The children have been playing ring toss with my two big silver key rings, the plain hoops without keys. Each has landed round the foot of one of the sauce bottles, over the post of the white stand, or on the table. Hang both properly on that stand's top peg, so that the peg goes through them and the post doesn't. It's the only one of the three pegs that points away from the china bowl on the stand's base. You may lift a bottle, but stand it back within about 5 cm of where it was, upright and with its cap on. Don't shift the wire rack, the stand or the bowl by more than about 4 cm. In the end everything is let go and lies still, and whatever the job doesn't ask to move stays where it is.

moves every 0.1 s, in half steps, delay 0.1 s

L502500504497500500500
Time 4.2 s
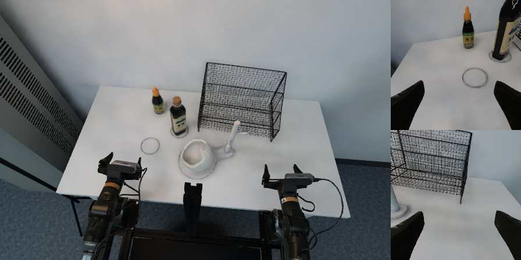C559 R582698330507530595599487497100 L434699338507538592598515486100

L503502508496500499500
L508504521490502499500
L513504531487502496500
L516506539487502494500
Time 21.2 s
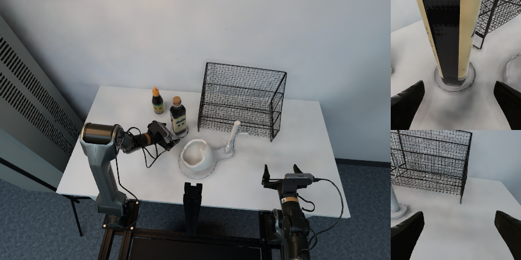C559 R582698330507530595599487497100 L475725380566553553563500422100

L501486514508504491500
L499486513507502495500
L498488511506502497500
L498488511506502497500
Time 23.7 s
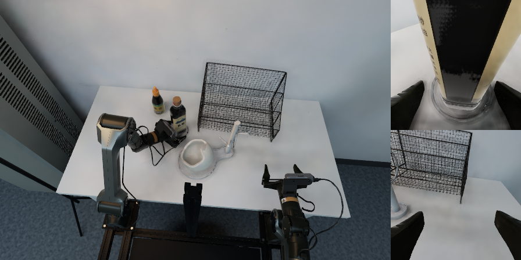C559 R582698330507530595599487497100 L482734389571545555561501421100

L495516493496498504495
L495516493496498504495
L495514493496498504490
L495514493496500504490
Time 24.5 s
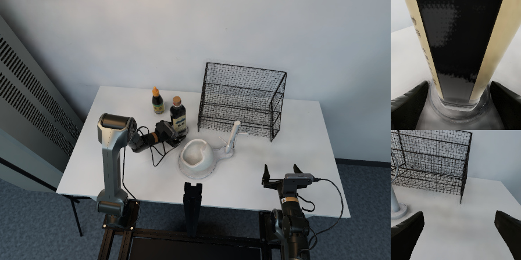C559 R582698330507530595599487497100 L482734388571545555561501421087

L499504499497500503495
L501498501500500503505
L504492504
L506484508
L508470512501500501500
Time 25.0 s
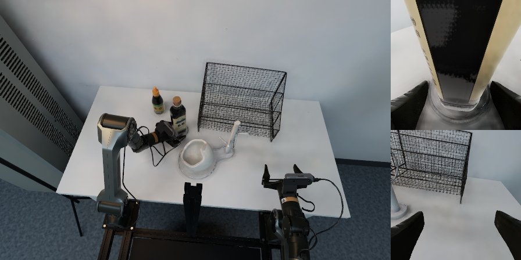C559 R582698330507530595599487497100 L482734388571545555561501421087

L511456515503498500500
L509444514
L509434514507500495500
L512414514511500491500
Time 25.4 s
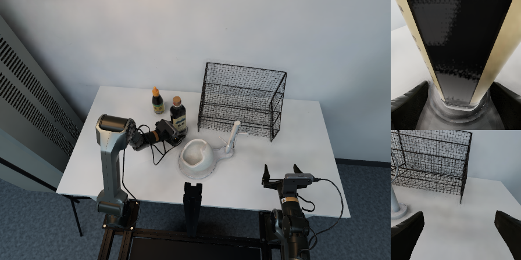C559 R582698330507530595599487497100 L482733389567550555562502422087

L516400512514498488500
L516396509512492487500
L516398504509488487500
L513398504509484487500
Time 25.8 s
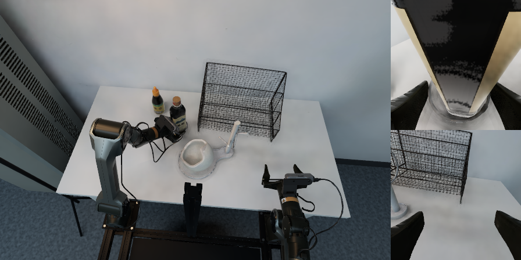C559 R582698330507530595599487497100 L481724389565550558564505424087

L512396505509482487500
L512394505508480485500
L512394505508480485500
L511396502506478484500
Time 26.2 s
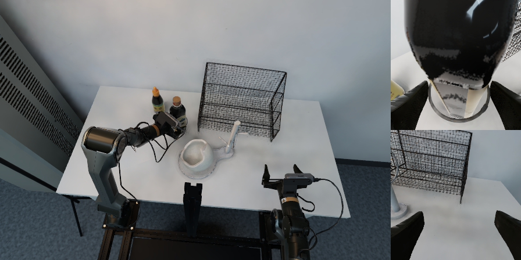C559 R582698330507530595599487497100 L481713389558549565572506431087

L510396501506478487500
L510398501505478486500
L509398502505478486500
L510390507508480485500
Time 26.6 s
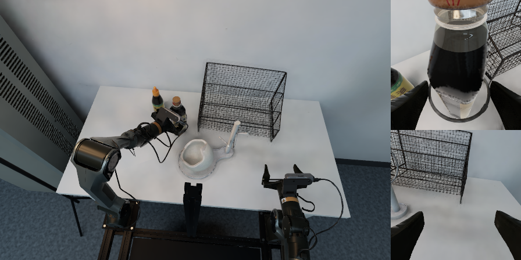C559 R582698330507530595599487497100 L481704388549551571580505440087

L509380508511480485500
L510362507513484485500
L513348504515486487500
L512346505514488488500
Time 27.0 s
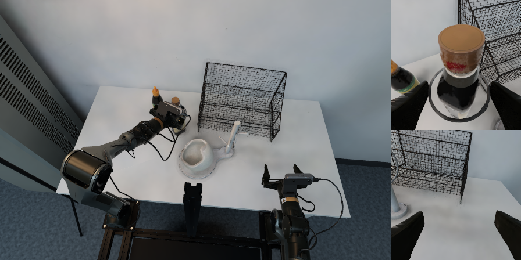C559 R582698330507530595599487497100 L480692388541551576587504450087

L510350507512490492500
L510376507510494492500
L513396506510496492500
L513420504511500491500
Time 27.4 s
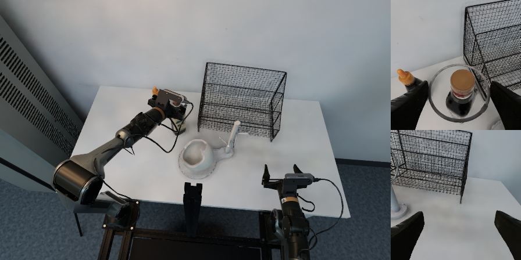C559 R582698330507530595599487497100 L481678389535553578590505456087

L513432504512500490500
L512438505515502489500
L512436505516502488500
L512436505518502486500
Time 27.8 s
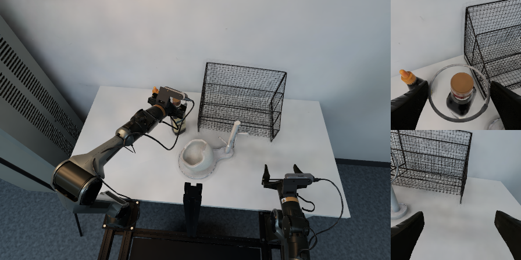C559 R582698330507530595599487497100 L481677388534555577590506457087

L512436505518502486500
L512446505515502489500
L509464505510500492500
L506482503504500496500
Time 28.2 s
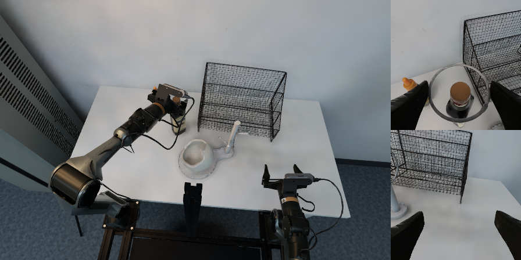C559 R582698330507530595599487497100 L482670389536549579590505456087

L501494501
hold
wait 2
L514494499502504504500
L530488497503510508500
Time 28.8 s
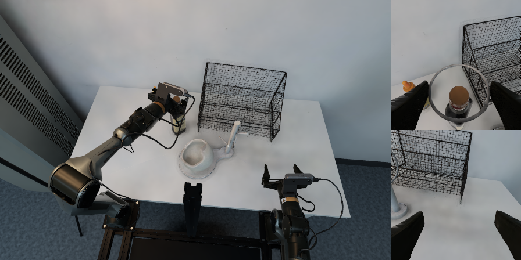C559 R582698330507530595599487497100 L483669389537547580590504456087

L562482491502520518500
L584484488503526530500
L614494479502536542500
L629502471501540550500
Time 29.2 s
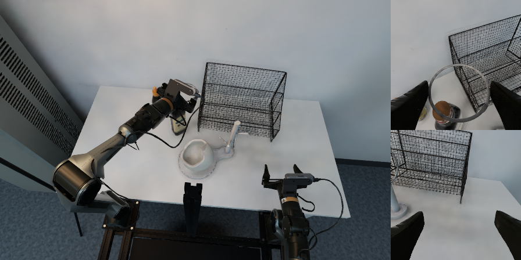C559 R582698330507530595599487497100 L492663388542546578585511448087

L630496464506542559500
L623488458511544562500
L607472454518542563500
L597462450523540561500
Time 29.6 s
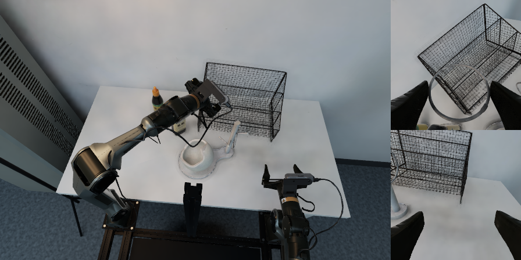C559 R582698330507530595599487497100 L517657381548555569560537429087

L595486440521540560500
L599516433518540557500
L600562429510538555500
L600592426505536554500
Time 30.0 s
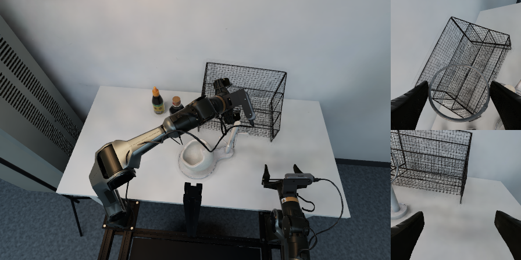C559 R582698330507530595599487497100 L536651370549560564527559424087

L589614427502534554500
L579624426501532552500
L559628432505532556500
L545628438508532559500
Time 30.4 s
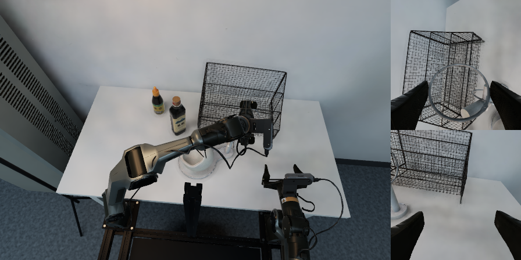C559 R582698330507530595599487497100 L552667356545571555494563423087

L514604464513528560500
L490582488515522557500
L464554513513512542500
L450536528510506528500
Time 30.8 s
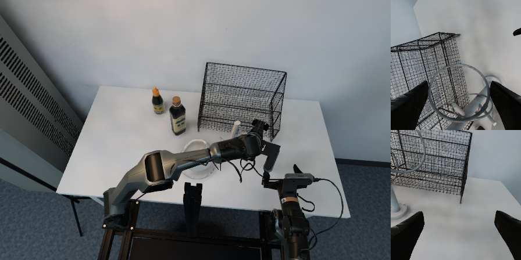C559 R582698330507530595599487497100 L556682349532579553463562431087

L450534528505500515500
L457530526503498508500
L471532520
L481536512
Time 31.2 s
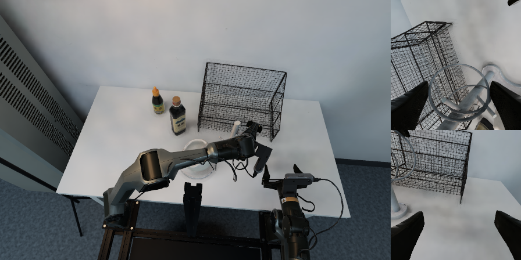C559 R582698330507530595599487497100 L550687352528580554456560433087

L485532508
L486526506
L486520506
L487516505
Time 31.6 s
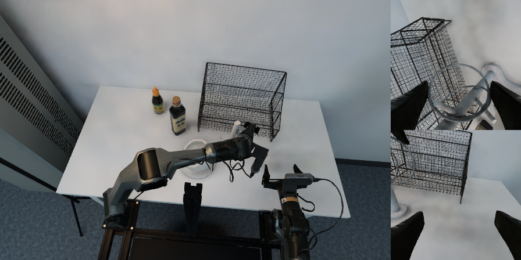C559 R582698330507530595599487497100 L549690353528579554457561434087

L486516503500496506500
L486516503500496506500
L486516503500496506500
L486516503499496504500
